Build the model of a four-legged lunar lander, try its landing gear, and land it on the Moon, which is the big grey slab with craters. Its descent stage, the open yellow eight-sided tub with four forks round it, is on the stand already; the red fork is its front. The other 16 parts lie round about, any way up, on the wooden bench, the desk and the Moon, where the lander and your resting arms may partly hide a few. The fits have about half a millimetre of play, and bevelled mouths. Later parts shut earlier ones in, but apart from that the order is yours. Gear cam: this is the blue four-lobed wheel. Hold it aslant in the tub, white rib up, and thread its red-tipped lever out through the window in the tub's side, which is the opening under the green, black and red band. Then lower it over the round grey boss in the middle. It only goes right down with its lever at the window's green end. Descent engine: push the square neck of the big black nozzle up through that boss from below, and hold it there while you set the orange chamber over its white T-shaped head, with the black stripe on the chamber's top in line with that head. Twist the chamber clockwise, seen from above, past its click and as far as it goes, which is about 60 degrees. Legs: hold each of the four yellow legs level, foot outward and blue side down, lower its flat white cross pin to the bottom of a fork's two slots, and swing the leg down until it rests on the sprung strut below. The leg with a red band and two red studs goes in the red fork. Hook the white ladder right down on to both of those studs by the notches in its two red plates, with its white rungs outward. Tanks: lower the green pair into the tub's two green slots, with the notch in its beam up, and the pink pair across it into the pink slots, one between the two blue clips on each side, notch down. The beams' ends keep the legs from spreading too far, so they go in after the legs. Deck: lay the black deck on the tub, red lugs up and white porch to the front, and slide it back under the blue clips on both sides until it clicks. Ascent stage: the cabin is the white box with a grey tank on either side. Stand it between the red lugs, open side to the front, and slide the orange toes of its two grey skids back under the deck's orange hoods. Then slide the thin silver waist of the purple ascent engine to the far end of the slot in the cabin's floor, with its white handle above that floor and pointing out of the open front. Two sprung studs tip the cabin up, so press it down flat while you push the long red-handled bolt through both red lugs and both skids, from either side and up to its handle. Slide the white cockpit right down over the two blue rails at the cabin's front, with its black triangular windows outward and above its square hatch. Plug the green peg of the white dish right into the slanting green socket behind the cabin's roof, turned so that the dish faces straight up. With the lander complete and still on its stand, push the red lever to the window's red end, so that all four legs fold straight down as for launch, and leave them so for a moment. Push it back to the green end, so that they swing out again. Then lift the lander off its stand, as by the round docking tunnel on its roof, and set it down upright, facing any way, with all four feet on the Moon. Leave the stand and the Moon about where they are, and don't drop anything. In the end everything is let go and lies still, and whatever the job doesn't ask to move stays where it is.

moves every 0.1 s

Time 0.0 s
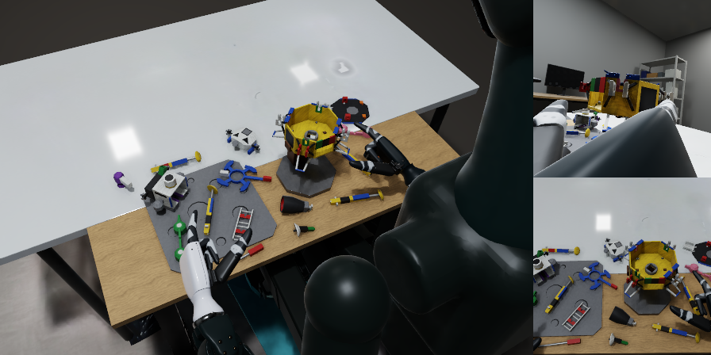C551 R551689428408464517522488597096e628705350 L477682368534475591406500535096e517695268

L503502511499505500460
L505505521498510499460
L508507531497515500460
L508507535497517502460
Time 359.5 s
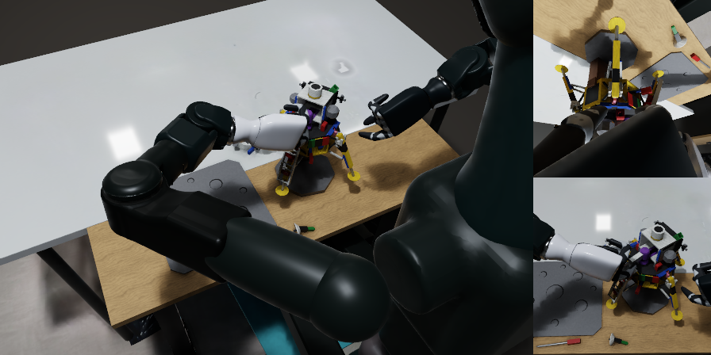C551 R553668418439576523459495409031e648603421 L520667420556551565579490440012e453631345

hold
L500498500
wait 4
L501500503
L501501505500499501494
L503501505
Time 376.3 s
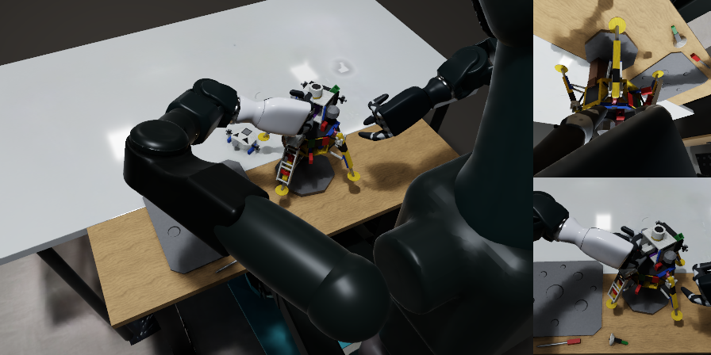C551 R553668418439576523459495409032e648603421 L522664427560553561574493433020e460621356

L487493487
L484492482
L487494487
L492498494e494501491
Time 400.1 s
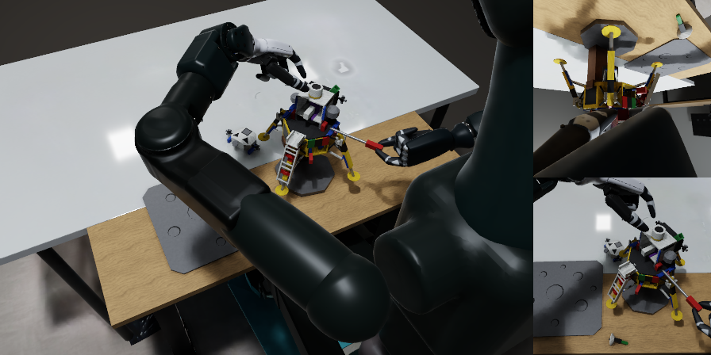C551 R561675410421549537457498410011e668633411 L521652438576566499497505600041e465619361

R501502499500498501495 L510507499
R501502499501498501495 L510508498
L508506499
L506506499
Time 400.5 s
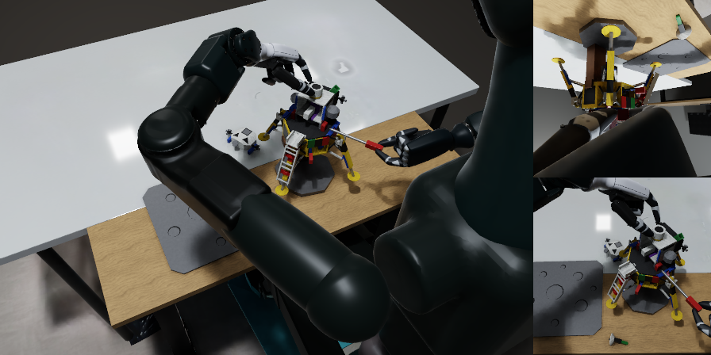C551 R561675410420548536458498409011e668634411 L524654438576565499498505600041e466621362

L506505499
L505505499
L506505499
L506505499
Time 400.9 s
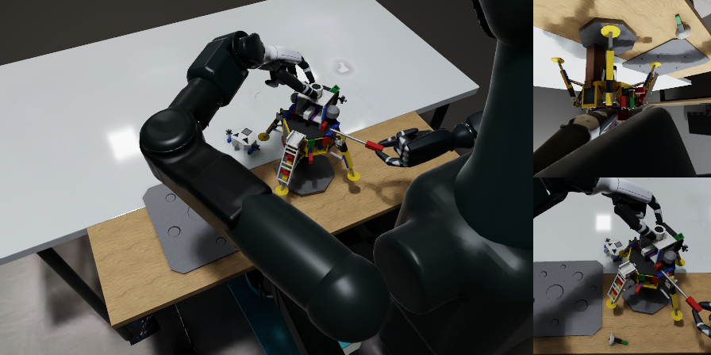C551 R561675410420548536458498409011e668634411 L526656438576565499497505600041e466621362

L506505498
Re502504497 L503503499
Re502504497 L501502500
hold
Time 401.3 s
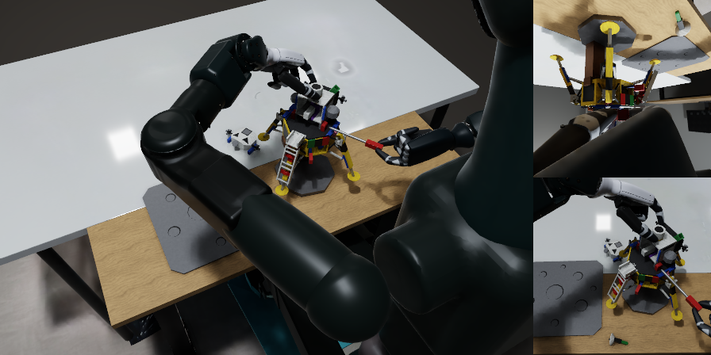C551 R561675410419547536459498409011e669635410 L527657437576565499498505600041e466622362

R501502500
hold
L501500499500501500460
L501500499500501500460
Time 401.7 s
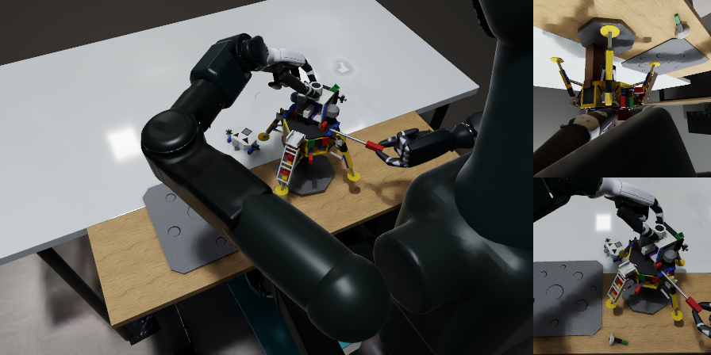C551 R561675410420548535459498409011e669635410 L527657437576565498498505600028e466622362

L500500500500500500479
L500500500500500500478
L500500500500500500478
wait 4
L499499499501500500490
L499500499503500499490
L498503499504499498490
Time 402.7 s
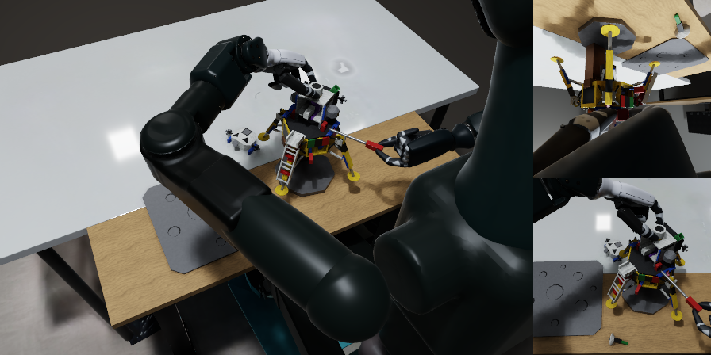C551 R561675410420548535459498409011e669635410 L527657437576565499499503600028e466623362

L498505498504499497490
L497506497504499497490
L498506498504499498490
L498507498503499498490
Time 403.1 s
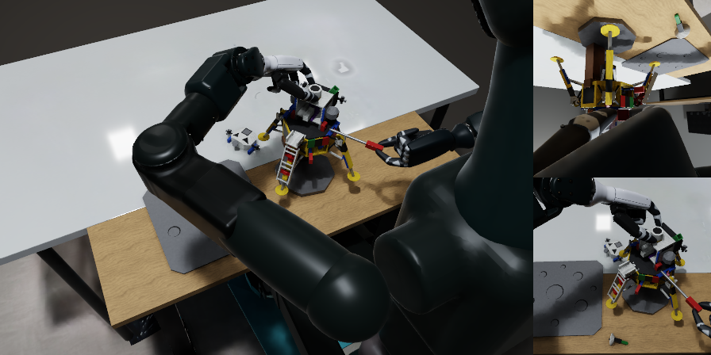C551 R561675410420548535459498409011e669635410 L527658436578562503498497600028e463626359

L498508498502499498490
L498508499
L499509499501499499490
L499509499
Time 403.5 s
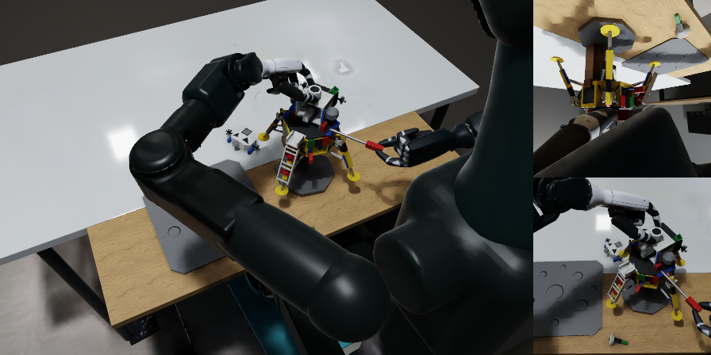C551 R561675410420548535459498409011e669635410 L526658435580560505498495600028e462628357

L498510500
L498511500
L498511500
L498512500
L498512500
L498512500
L498512500
L498513500
L498513500
L498513500
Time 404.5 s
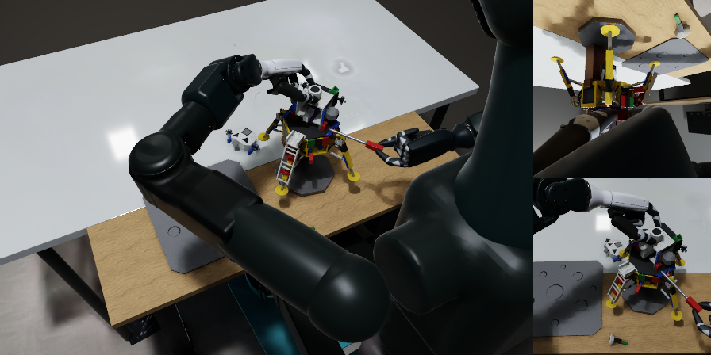C551 R561675410420548535459498409011e669635410 L527658435581559506498494600028e462628357

L498513500
L498514500
L498514500
L498514500
L498514500
L498514500
L498514500
R498500502 L498514500
R497499504501501501495 L498514500
R495499504 L498515500
R493498503 L498515500
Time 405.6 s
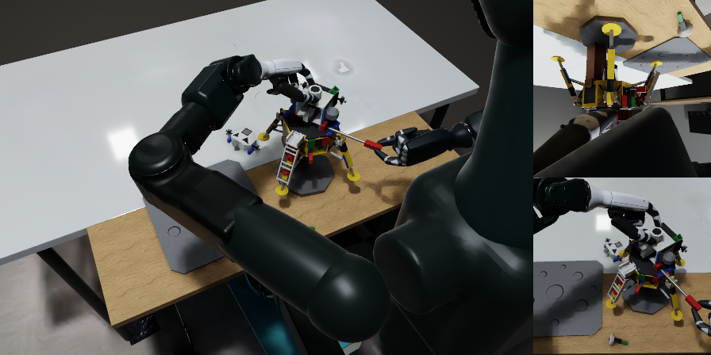C551 R560675411420548536458499409011e668635411 L527658435581559506498493600028e462629357

R493499503 L498515500499499503490
R493498503 L498515500499500503490
R493498503 L497515500498499503490
R493498503 L498515500498499502490
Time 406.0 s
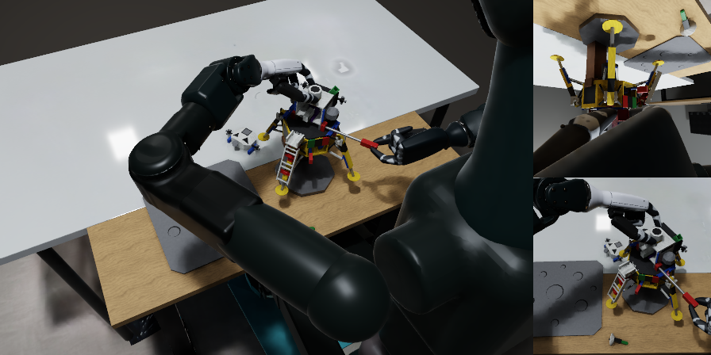C551 R558675412420548537458499409011e667636412 L527658435581559506498493600028e462629357

R495498502 L498515500498499502490
R497498501 L498515500498499503490
R498498499 L498515500498499502490
R498498499 L498516500498499502490
R498499499 L498516500498499502490
R499499500 L498516500498499503490
L498515500498499503490
L498515500498499503490
R498499501 L498516500498499503490
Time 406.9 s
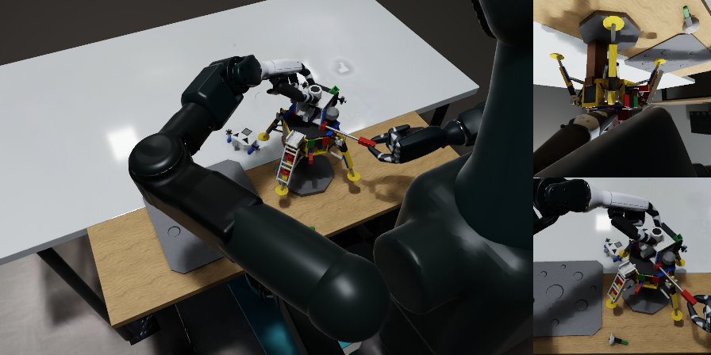C551 R557675413420547537458499409011e665637412 L527658435581559506498493600028e462629357

R496499502 L498516500498499503490
R494499502 L498516500498499503490
R494499502 L498516500498499503490
R493499503 L498516500498499503490
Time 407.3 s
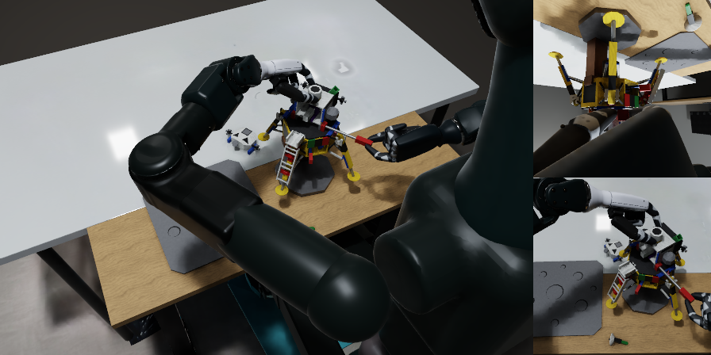C551 R556675414420547537457499410011e664637413 L527658435581559506498493600028e462629357

R492499503499499500495 L498516500498499503490
R494499501 L498516500498499503490
R500500500500500500495 L498515500498499503490
R500500500 L498515500498499502490
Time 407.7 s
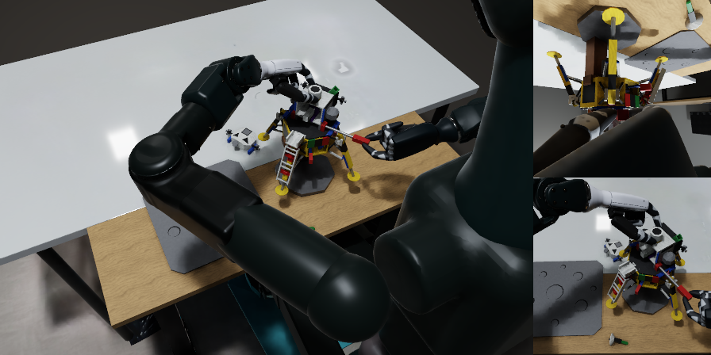C551 R554675415420548536458498409011e663637414 L527658435581559506498492600028e462629357

L498515499498499503490
L498516499498499503490
R499501501 L498516500498499502490
R497500502 L498516500497499502490
R495500503 L498516500497499502490
R493500504 L498516500497499503490
R494500503 L498515499498499503490
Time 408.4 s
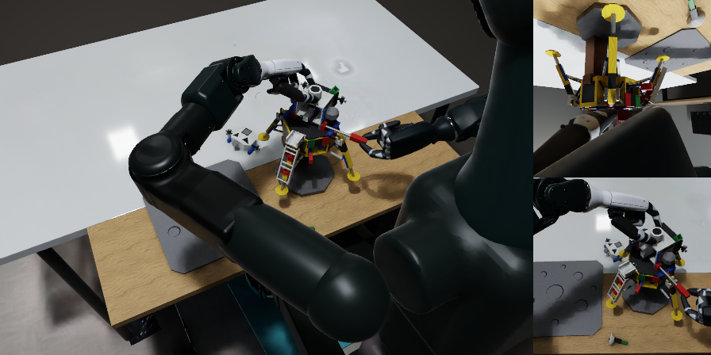C551 R553675416420548537457498410011e662638415 L527658435581559506498492600028e462629357

R494500503 L498515500498499502490
R494500503500501500495 L498515500497499503490
R494500503 L498515499497499503490
R494500503 L497515500498499502490
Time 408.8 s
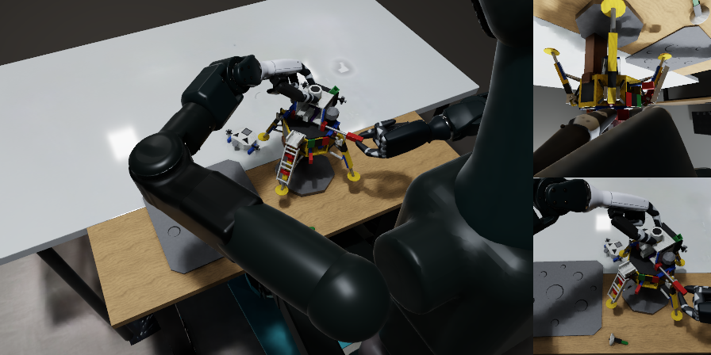C551 R551675417420548537457498410011e660639416 L527658435581559506498492600028e462629357

R493500503 L497515500498499502490
R495500503 L498516499497499503490
R495500503 L498516499497499503490
R494500503 L498516500498499503490
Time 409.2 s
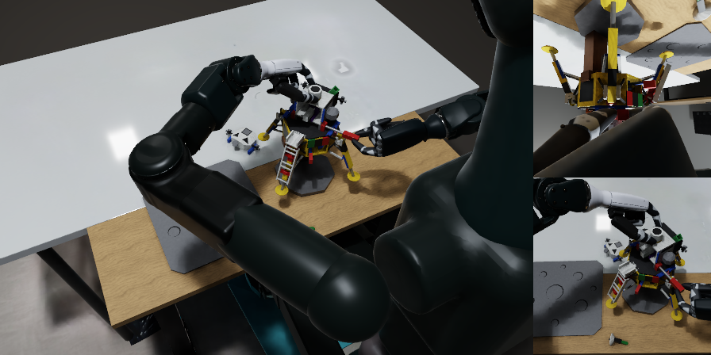C551 R549675418421548537456498410011e658639417 L527658435581559506498492600028e462629357

R494500503 L498516500498499502490
R494500503 L498516499497499502490
R494500504 L498516499497499503490
R495500503 L498516499497499503490
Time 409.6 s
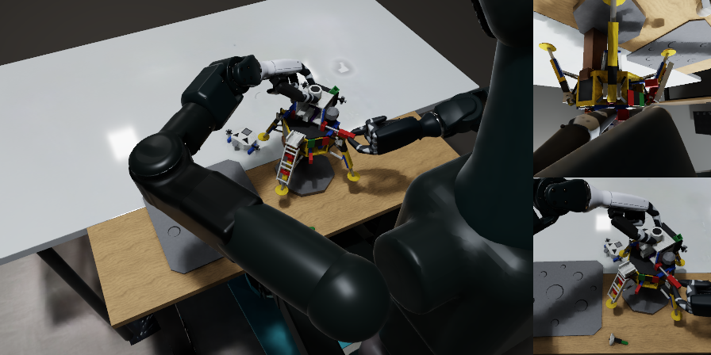C551 R547675419421548537456498410011e656640418 L527658435581559506498492600028e462629357

R494500503 L497516500498499503490
R494500504 L498516500498499502490
R493500504 L498516499497499503490
R494500504 L498517499497499503490
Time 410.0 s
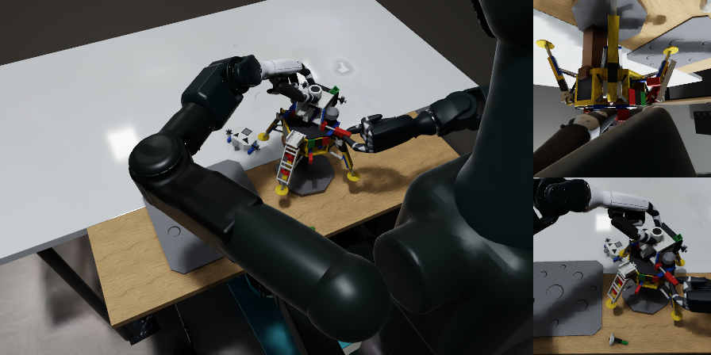C551 R545675421420548537456498410011e654640419 L527658435581559506499492600028e462629357

R494500503 L498517499497499503490
R495500503 L498516500497499503490
R495500503 L497516500497499503490
R495500503 L498516500498499502490
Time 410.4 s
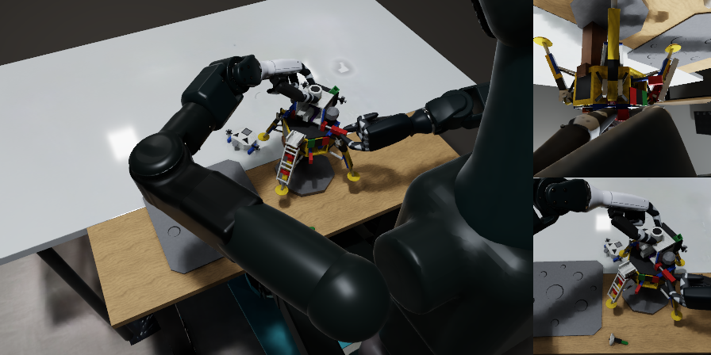C551 R543675422421548537456498410011e652641420 L527658435581559506499492600028e462629357

R495500503 L498516500498499502490
R495500503 L498517499497499503490
R494500503 L498517499497499503490
R500500500 L498517499497499503490
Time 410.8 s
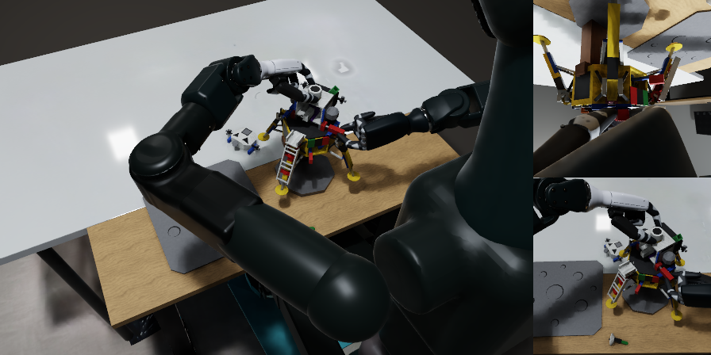C551 R542675423421548537457498410011e651641420 L527658435581559506499492600028e462629357

R500500500 L498516499497499503490
L497516499497499503490
L498517499498498502490
L497511499497498502490
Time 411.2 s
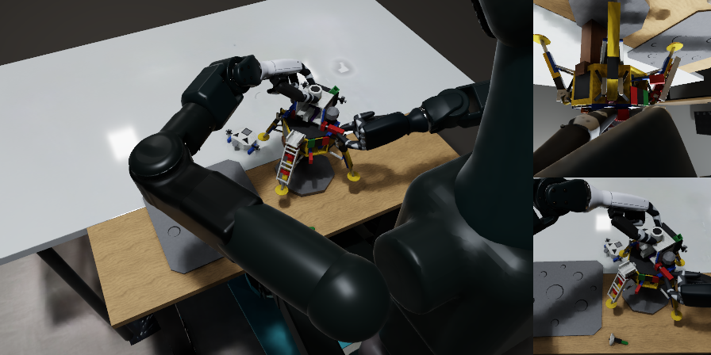C551 R541675423421548537457498410011e651641420 L527658435581559506498492600028e462629357

L496506499496497502490
L496506499496497502490
L497508498498497502490
L497509498498498502490
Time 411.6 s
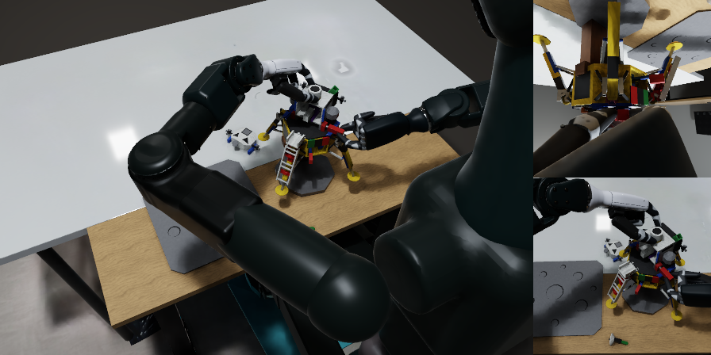C551 R542675423421548537457498410011e651641420 L526658435580559507496494600028e461628357

L497510497
L497511498
L497512498
L497512498
L497512498
L497513498
L497513498
L497514498
L497514498
L497514498
L497515498
L497515498
L497515498497499501490
L497515498497499502490
L497515498497499502490
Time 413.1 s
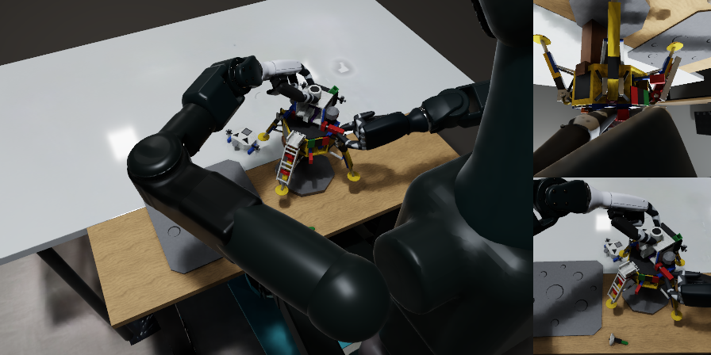C551 R541675423421548537456498410011e651641420 L526658435580559508496493600028e461629356

L497515498497499502490
R499500501 L497515498497499502490
R498500501 L497515498497499502490
R498499501 L497516498497499502490
R497499502 L497516498497499502490
R497499502 L497516498497499502490
R497499502 L497516498497499502490
R497499502 L497516498497499502490
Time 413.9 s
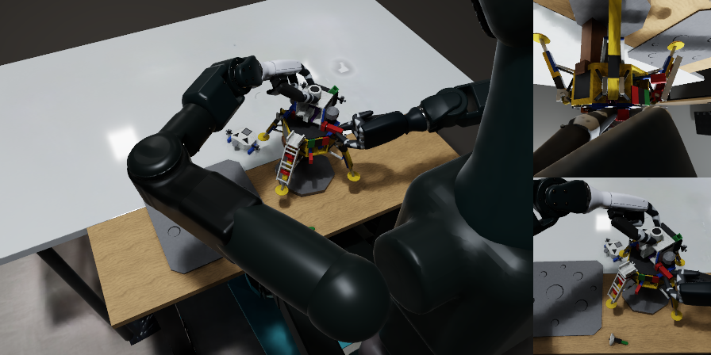C551 R541675423421548537457498410011e650641421 L526658435580559508496493600028e461629356

R497499502 L497516498497499502490
R498499501 L497516498497499502490
L497516498497499502490
L497517498497499502490
L497517498497499502490
L497516498497499502490
L497516498497499502490
L497516498497499502490
L497516498497499502490
R499499499500500500527 L498514498497500502526
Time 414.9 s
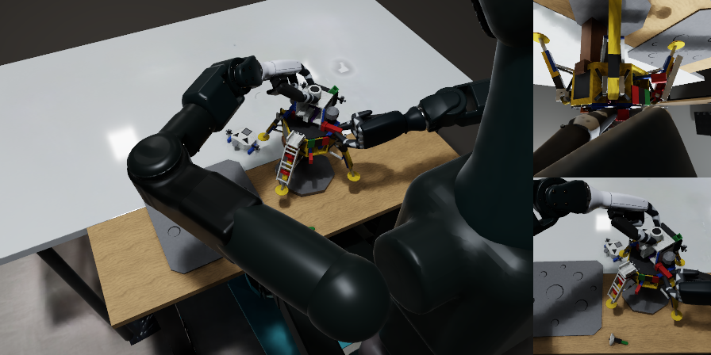C551 R540675423421548537457498410011e650641421 L526658435581559508496493600028e461629356

R499499498500499501527 L499512498497500502526
R499499498500499501516 L499508499497500502519
R502502499499500500505 L499501498498500501505
R505501498 L499500498
